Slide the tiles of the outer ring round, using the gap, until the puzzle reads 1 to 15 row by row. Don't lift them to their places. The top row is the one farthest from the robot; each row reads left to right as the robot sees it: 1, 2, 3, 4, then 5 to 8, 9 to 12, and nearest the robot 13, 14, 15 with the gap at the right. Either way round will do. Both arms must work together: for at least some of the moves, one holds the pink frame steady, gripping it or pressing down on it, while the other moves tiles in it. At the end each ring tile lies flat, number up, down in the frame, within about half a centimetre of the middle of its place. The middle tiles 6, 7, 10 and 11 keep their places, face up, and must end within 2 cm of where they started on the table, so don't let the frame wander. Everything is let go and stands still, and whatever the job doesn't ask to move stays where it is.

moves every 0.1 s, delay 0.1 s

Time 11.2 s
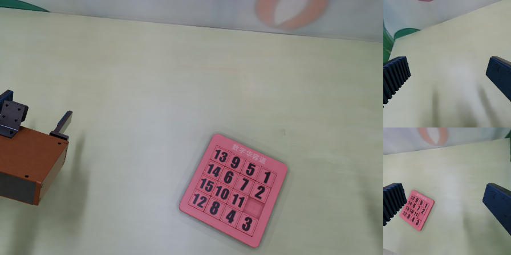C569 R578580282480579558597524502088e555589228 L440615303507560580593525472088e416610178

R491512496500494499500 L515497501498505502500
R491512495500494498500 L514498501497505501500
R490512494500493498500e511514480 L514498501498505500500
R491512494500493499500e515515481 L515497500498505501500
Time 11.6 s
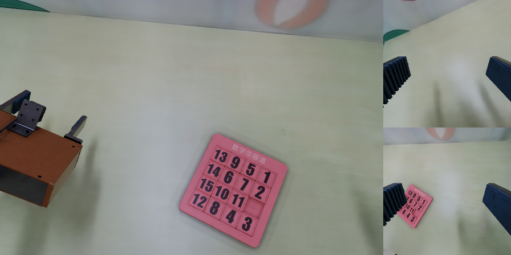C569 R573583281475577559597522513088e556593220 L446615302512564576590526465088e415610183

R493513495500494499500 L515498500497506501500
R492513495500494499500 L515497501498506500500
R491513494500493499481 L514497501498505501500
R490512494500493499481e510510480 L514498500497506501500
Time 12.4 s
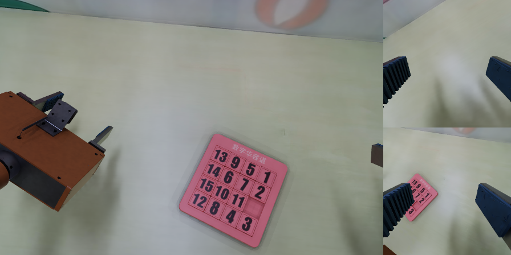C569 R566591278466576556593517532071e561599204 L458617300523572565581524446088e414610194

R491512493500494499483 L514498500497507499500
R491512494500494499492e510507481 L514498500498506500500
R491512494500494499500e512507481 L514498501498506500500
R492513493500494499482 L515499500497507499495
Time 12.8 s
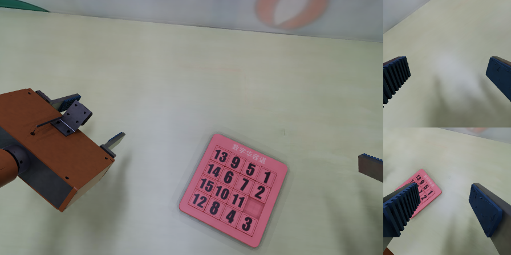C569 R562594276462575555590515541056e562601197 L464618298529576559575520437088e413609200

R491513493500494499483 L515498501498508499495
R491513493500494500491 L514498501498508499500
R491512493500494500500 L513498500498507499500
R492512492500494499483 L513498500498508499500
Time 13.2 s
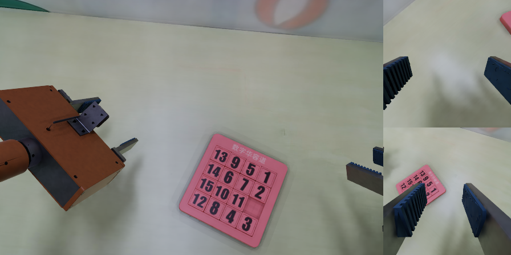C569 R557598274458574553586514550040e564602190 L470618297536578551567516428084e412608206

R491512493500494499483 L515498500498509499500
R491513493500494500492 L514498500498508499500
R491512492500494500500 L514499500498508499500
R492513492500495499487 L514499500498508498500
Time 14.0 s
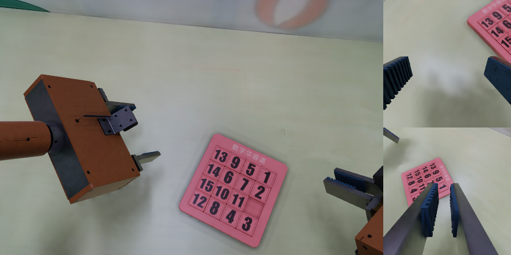C569 R550606270450571549576510564003e567602177 L482621293550581531544507411081e409605217

R491512492500494500500 L513499500499509498500
R491513491500494500500e510502487 L514499500499510498500
R491512492501495500500 L513499500499510498500
R492513490500495499500 L514498500499510497500
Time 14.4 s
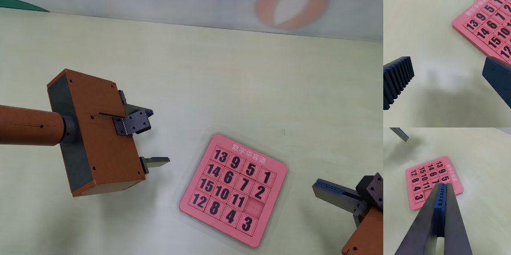C569 R546609267445570546570508571000e569602172 L487622292556580520530503405080e408603222

R492512491500494500500 L514499500498510498500
R491512492500494500500 L513499500499510498500
R492513492500495500500 L513498500499511497500
R491512491501495500500 L514499500499511497500
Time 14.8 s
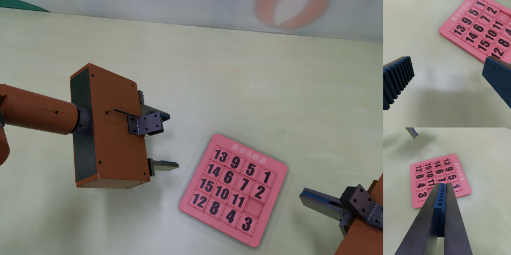C569 R542613265441568543564506577000e571602167 L493623290561579508514499401079e408601228

R491512491501495500500 L514499500500511498500
R491512491500495500500 L514499499499511498500
R492512491500495500500 L513499500499511497500
R493511491501495500500 L512499500500511497500
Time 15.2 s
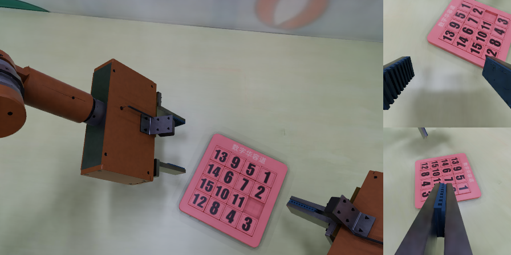C569 R538616263438567541558504581000e573602163 L498625288563578495496497400079e408598234

R494510492500496500500 L511498501500509498500
R494509493499497500500 L510497501500507498500
R495508494500497500500 L509497501501507497500
R495508493500497500500 L509498501501507498500
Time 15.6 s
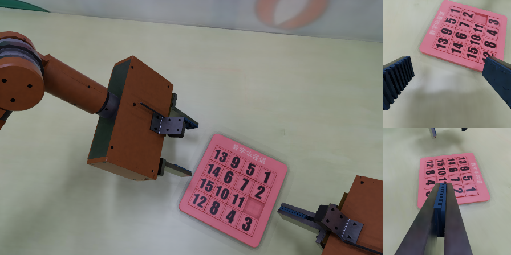C569 R536619261436566539554502584000e574601161 L501626287564576487483497401079e410596238

R495508493500497500500 L508498501500507498500
R496507494 L507497501500506498500
R497507495499498500500 L507497501500504498500
R497507495 L507497501501504498500
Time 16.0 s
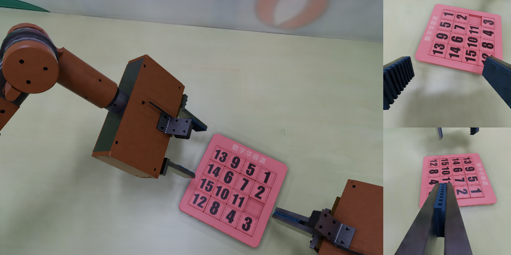C569 R534621259434565538551501586000e575601159 L504627287564574481475497403079e412594241

R497507495500498500500 L506497501501505499500
R497506494 L506497502500504499500
R498506494499498500500 L505497502501503498500
R498505495 L505497502501503498500
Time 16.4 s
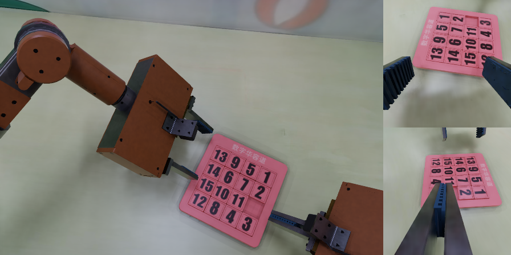C569 R533622258433564537549501587000e575601158 L505627286563574477468498405079e413593243

R498505496 L504497502500502499500
R498505496500499500500 L504496502500502499500
R498505496 L505497502501503499500
R498505495 L504497502501503499500
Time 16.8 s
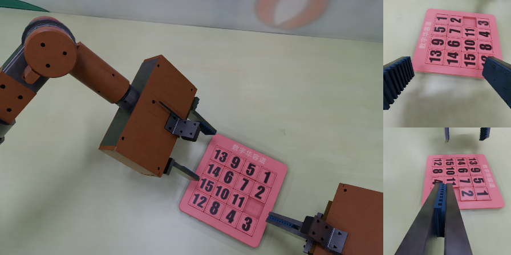C569 R532622258433564537548500588000e576600157 L507627286563573474464498407079e414592245

R498505496499499499500 L504496502
R498505496 L504497502501502499500
R498504496499498500500 L504497502501503498500
R499505496 L504496502
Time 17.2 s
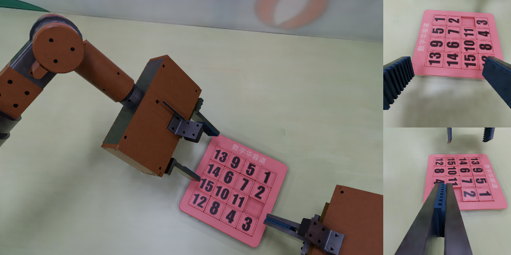C569 R532623258432564537547499588000e576600156 L508628285562573472460498408079e415591246

R499505496 L504497502500502499500
R498505495 L504497502
R498505496500499500500 L504496503501502499500
R498504496 L504497502501503498500
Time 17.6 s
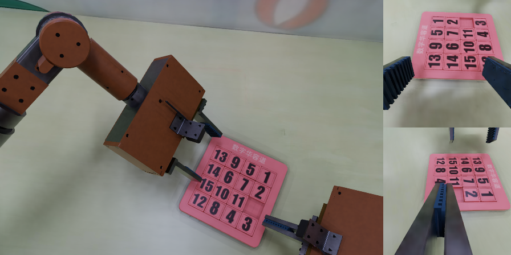C569 R531624257432563537546498589000e576600156 L508628285562573470457498410079e416591247

R499504495499499500500 L504497502
R499504496 L503496502
R500504497 L503496503
R500504497 L502497503
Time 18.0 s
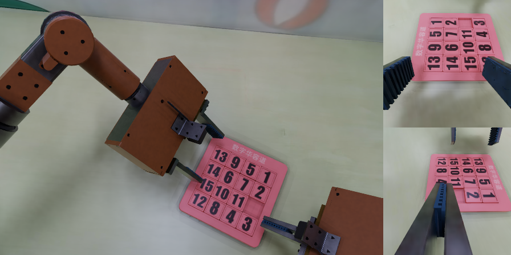C569 R531624257431563536546498589000e577600155 L509628285562572469456499410079e417590247

R500504497 L502496503
R500503497 L502496503
R500502498 L501498501
R499501499
R500501499
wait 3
R496504501 L501502501
R493508502 L501505501
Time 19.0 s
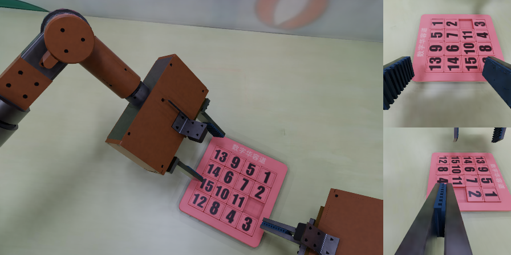C569 R530625257432564536546499589000e577600155 L509628285562572469456499410079e417590248

R492508501 L501505500
R493508501 L501505500500501500500
R494507501 L501504500
R495506501 L501503500
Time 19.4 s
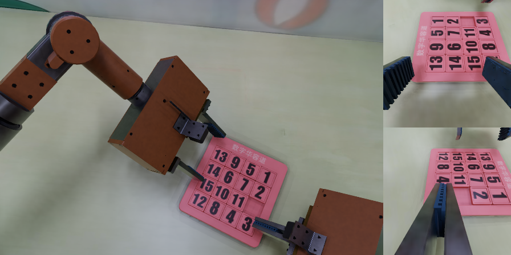C569 R528629257432564535545499589000e576600155 L510630286562572468455499411079e418590248

R495505501 L500504500
R495505501 L500504500
R496504501 L501503500
R497504501 L501502500
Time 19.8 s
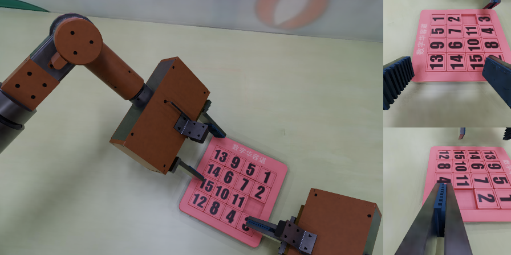C569 R526631258432564535545499589000e575599154 L510631286562572469455500411079e418590248

R497504501 L500502500
R497503500500501500500 L500502499
R497503500 L500502500
R498502500 L500502500
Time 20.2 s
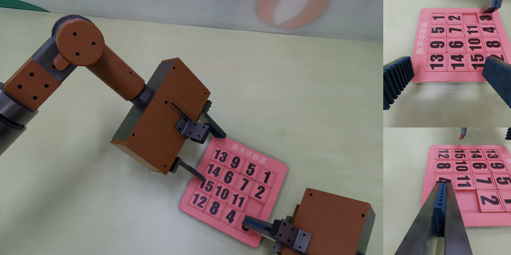C569 R525633258432564536546499589000e574599154 L510631286562572469455500411079e418590247

R500502500
R500503499 L501501500
R500503499 L501502500
R501502499
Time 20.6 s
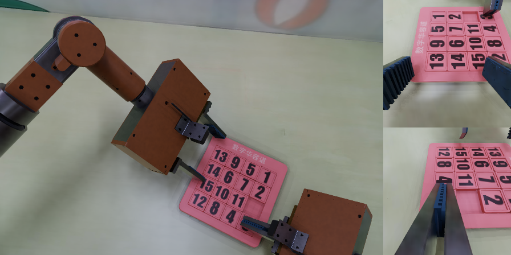C569 R525634258432564536546499589000e574599154 L510632286562572469455500411079e418590247

R501502499 L500501500
R501503499 L500501500
R500502500 L500501499
R500502500 L500501500
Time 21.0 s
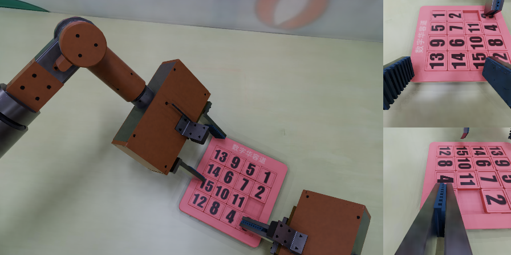C569 R524634258432563536546499589000e574599153 L510632286562572469455500411079e418590247

R501502499 L500502500
R501503499
R501503499
R501503499 L500501500
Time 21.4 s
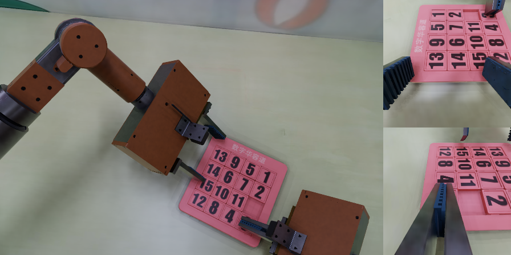C569 R524634258431563537546499589000e574599153 L510633286562572469455500411079e418590247

R501503499 L500502500
R501502499
hold
hold
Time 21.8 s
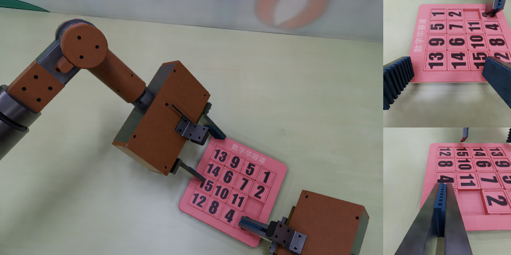C569 R524635258431562537546499589000e574599153 L510633286562572469455500411079e419590247

hold
L500501500
hold
L500502500
L500502500
L500502500
L500502500
L500502499
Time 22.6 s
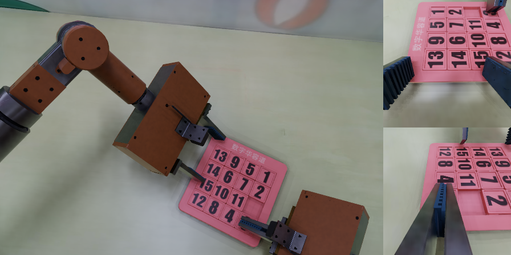C569 R524635258431562537546499589000e574599153 L510634286562572469455500411079e419590247

L500502500
L500502500
L500500500
hold
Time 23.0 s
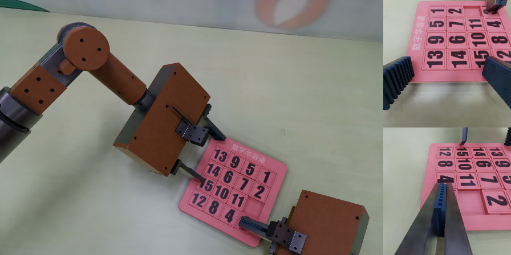C569 R524635258431562537546499589000e574599153 L510635286562572468455500411079e419591247

hold
hold
L500502500
L500504500
L500503500
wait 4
R503500505
R505499510
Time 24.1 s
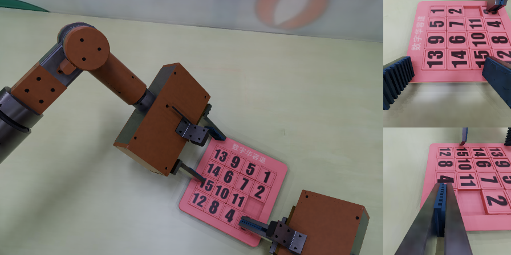C569 R524634258431563536546500589000e575599154 L510635286562572468455500411079e419591247

R507499513
R505500509
R505500508
R506501511
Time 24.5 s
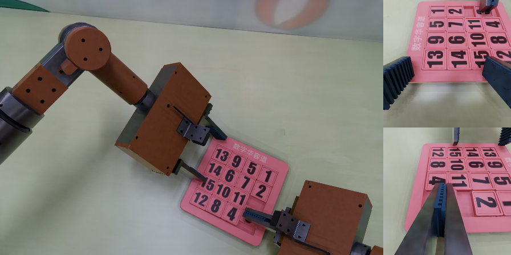C569 R526634262431563536546499589000e575601159 L511635286562572469455500411079e419591247

R508501513
R506500509
R499494507
R494487507
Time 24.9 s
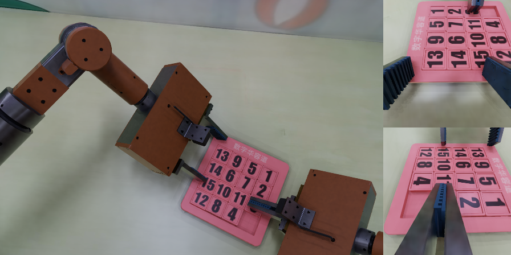C569 R529634266432564536546499589000e576602163 L511635286563571469455500410079e419591247

R490481507
R486477506
R486488503
R486500501
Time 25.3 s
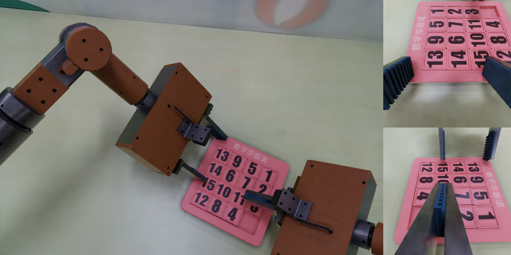C569 R524627269432564536546499589000e573602166 L511635286563571469455500410079e419591247

R486505500
R487504500
R487504500
R487504500
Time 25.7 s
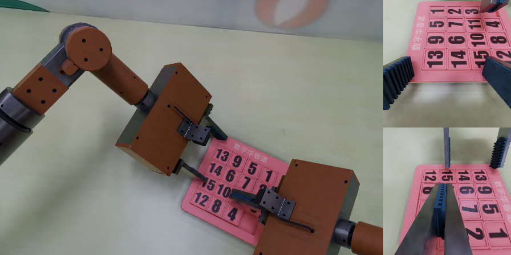C569 R518630269432564536546499589000e569601166 L511635286563571469455500410079e419591247

R487504500
R487504500
R487504499
R486504499
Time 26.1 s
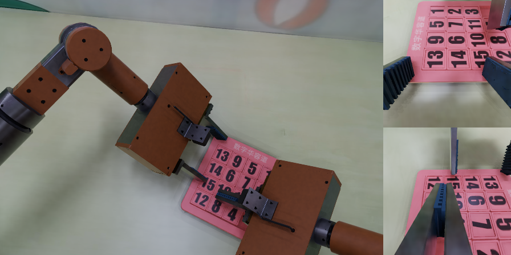C569 R513631269432564536546499589000e567600165 L511635286563571469455500410079e419591247

R486504500
R487504500
R487504500
R487504500
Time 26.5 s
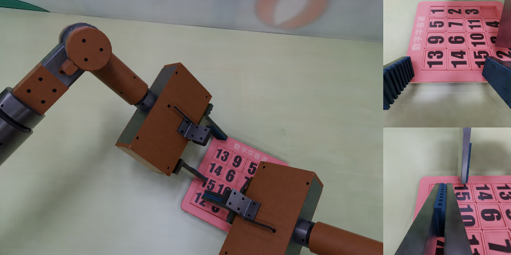C569 R507633269432564536546499589000e564599165 L511635286563571469455500410079e419591247

R490503499
R497505498
R502507496
R507505494
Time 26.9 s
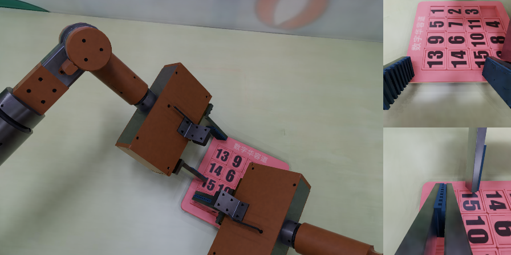C569 R504634269432563537547499588000e563598164 L511635286563571469455500410079e419591247

R511501493
R513501493
R513501493
R512501493
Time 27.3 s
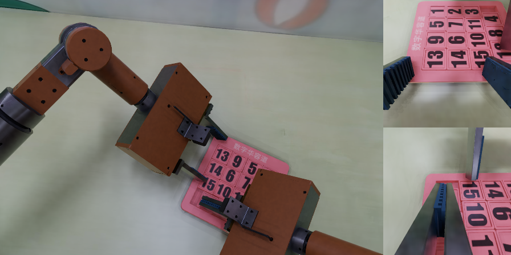C569 R509634266431563537547499589000e566599161 L511635286563571469455500410079e419591247

R513502493
R510501495
R501494501
R494487506
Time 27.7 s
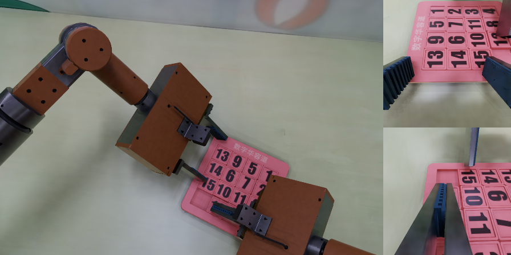C569 R513634264432564536546499589000e568599160 L511635286563571469455500410079e419591247

R502480511
R513477514
R510489516
R502501515
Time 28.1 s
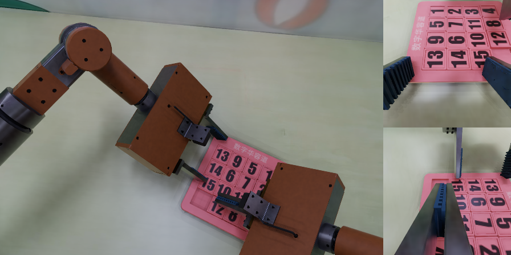C569 R514627269431563536546499589000e567600166 L511635286563571469455500410079e419591247

R499503513
R500503513
R500504514
R500504514
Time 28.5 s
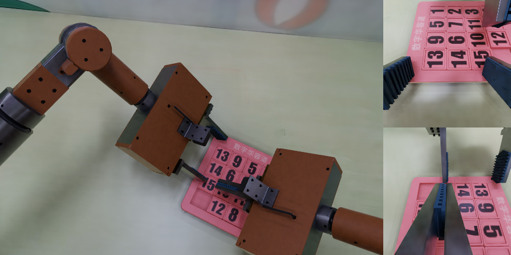C569 R514629274431563536546500589000e567602172 L511635286563571469455500410079e419591247

R500504513
R499504513
R499504513
R500503513
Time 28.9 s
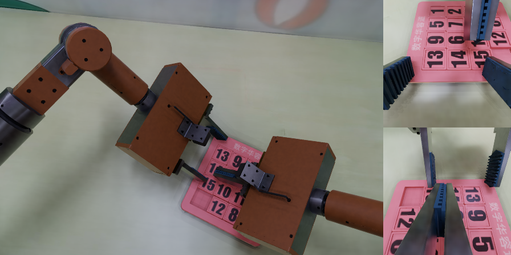C569 R513631280431563536546500589000e567603177 L511635286563571469455500410079e419591247

R500504514
R500504514
R500504513
R500504513
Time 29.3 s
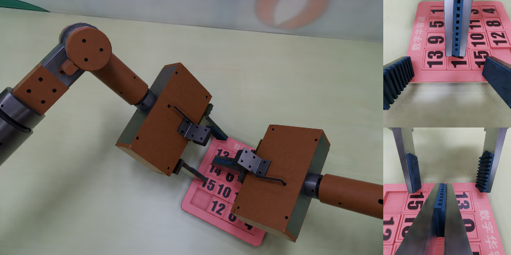C569 R513632285431563536546500589000e567603182 L511635286563571469455500410079e419591247

R500503514
R500502509
R501504502
R503507498
